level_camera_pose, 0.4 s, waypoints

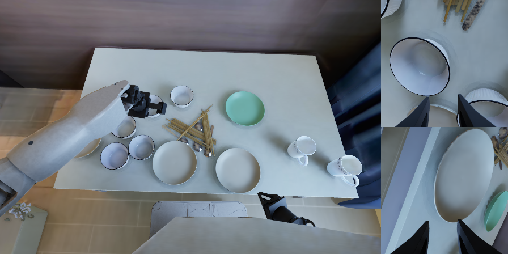R 278 748 31, -30 76 58, -35 -65 67, 30. L -183 711 379, 5 97 24, -18 25 -95, 30. Base. Head 0 67. Camera 840, 1 92 39, 100 -1 0
R569687258470576558465435567030 L454678345505597524482525405030 B500500500 E500500

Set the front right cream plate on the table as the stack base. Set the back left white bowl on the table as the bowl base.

R567697259470577557465436568029 L453686347504597525483526405031
